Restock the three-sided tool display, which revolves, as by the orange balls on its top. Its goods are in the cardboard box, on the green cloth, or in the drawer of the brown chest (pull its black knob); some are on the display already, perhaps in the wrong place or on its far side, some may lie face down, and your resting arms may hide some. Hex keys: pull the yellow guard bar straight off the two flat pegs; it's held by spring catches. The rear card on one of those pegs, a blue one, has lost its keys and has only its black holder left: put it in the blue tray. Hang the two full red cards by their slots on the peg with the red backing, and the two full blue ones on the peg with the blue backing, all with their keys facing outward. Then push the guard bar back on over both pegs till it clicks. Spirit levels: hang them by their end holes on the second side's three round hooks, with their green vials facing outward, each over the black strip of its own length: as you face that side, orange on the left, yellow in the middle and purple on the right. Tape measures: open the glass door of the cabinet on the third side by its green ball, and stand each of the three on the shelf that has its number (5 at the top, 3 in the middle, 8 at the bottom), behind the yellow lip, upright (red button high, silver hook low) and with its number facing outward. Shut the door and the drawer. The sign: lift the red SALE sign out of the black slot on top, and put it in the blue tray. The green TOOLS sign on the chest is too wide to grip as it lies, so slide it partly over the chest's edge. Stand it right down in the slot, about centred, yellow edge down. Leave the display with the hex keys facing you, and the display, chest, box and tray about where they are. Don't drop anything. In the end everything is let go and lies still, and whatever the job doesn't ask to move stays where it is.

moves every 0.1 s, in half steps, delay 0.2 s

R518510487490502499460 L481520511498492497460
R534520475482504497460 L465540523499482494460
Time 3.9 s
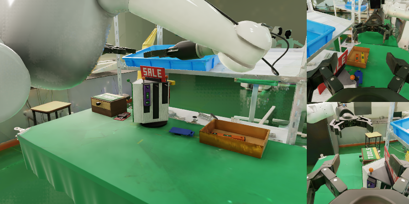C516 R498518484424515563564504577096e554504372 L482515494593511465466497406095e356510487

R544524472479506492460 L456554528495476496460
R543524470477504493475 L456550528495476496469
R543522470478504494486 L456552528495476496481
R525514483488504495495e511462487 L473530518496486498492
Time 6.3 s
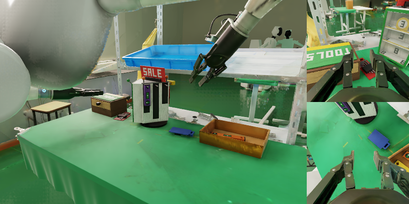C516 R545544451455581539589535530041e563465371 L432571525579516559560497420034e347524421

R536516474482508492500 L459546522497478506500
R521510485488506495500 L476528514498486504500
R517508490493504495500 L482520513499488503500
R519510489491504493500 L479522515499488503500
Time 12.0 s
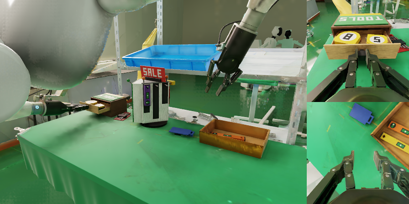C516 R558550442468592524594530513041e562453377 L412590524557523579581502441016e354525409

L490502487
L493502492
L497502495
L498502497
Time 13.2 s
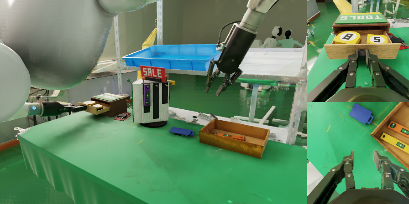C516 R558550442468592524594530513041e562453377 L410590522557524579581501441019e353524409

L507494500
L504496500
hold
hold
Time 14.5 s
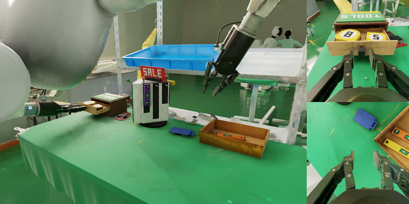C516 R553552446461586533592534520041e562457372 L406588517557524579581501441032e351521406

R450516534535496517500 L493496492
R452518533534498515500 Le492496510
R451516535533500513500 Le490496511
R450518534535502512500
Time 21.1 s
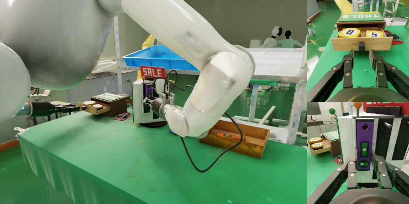C516 R500568487470508595595501530028e543516362 L403587513557524579581501441032e346516407

R540496505503500498490
R543498507
R548496511
R536496509
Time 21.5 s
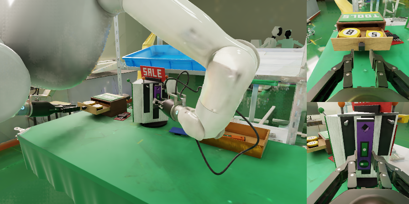C516 R511568487471508595596500529028e546514363 L403587513557524579581501441032e346516407

R522498506
R513496511
R510498513
R511496515
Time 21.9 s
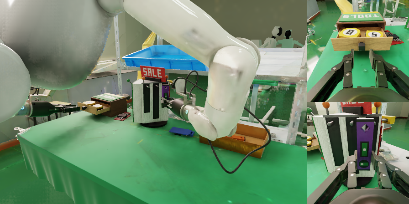C516 R517568488471508595596500530028e547513366 L403587513557524579581501441032e346516407

R509498511
R506498510
R506498510
R506498510
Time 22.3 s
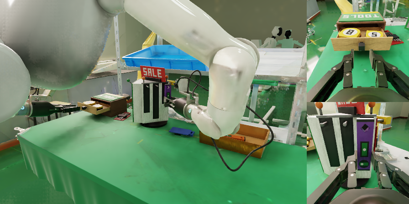C516 R520568491471508595596500529028e547514368 L403587513557524579581501441032e346516407

R505498509
R498498504
R497498502
R496498500
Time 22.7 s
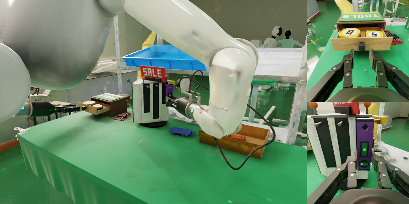C516 R522568492471508595596500529028e548514369 L403587513557524579581501441032e346516407

R496498500
R497498502
R497498502
R497498502
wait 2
R496500505
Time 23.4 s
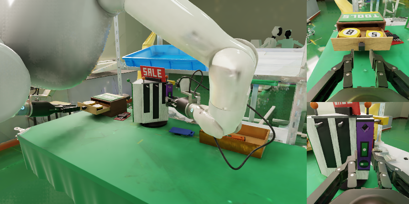C516 R522568492470507595595500530028e548514369 L403587513557524579581501441032e346516407

R496502509
R495502515499498498490
R497504518
R494502522
R493502523
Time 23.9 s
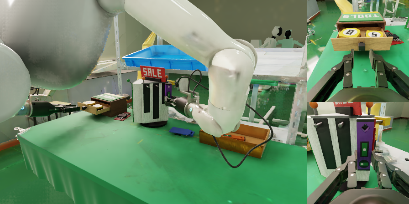C516 R521568495469507595595499531028e548514371 L403587513557524579581501441032e346516407

R495500515
R498500513
R497500515
R497500515
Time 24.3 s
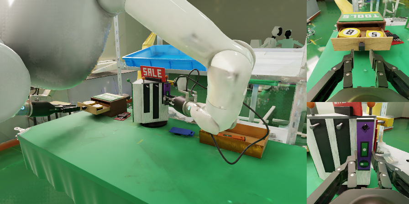C516 R519568498469508595595499531028e548515372 L403587513557524579581501441032e346516407

R498500513
R498502513
R499504514
R500504512
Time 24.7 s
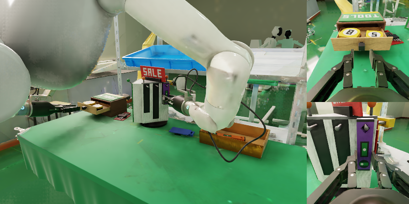C516 R518568501469508595595499531028e547515374 L403587513557524579581501441032e346516407

R501504506
R503502501
hold
hold
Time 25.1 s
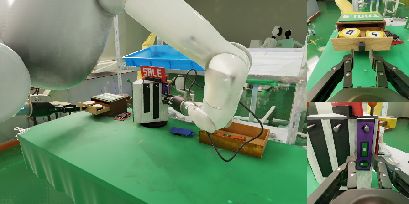C516 R518569502469508595595499531028e547516375 L403587513557524579581501441032e346516407

R503502501
R503502501
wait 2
R502502499500500500514
R502502499500500500511
R500500500500500500508
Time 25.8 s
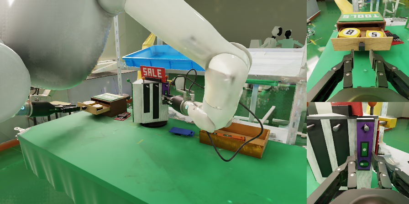C516 R518569502469508595595499531030e547516375 L403587513557524579581501441032e346516407

hold
hold
hold
hold
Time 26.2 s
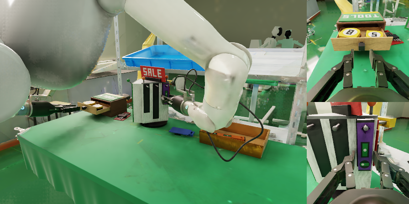C516 R518569502469508595595499531038e547516374 L403587513557524579581501441032e346516407

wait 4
R506500483
R511500463
R517502446
R518502436
R524508454488496512500
R527512475476494523500
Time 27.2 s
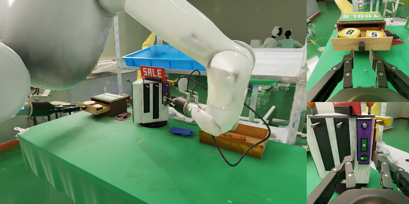C516 R521568493470507595595499531038e549513371 L403587513557524579581501441032e346516407

R535506489475496521500
R531510486474496522500
R530512487473496521500
R532512488473498518500
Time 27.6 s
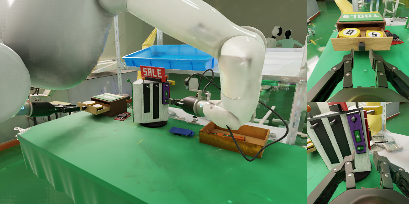C516 R526571489463518591592524532038e553505371 L403587513557524579581501441032e346516407

R531512486472500519500
R530512485472500519500
R531510486471502517500
R530508487471504517500
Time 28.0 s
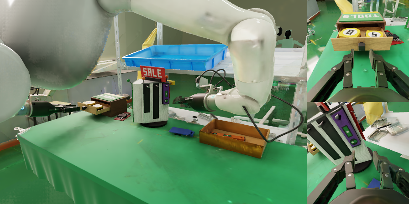C516 R533574486459531586586544525038e558496373 L403587513557524579581501441032e346516407

R531508486471506517500
R531512486470506515500
R531512486470506513500
R530510487470508513500
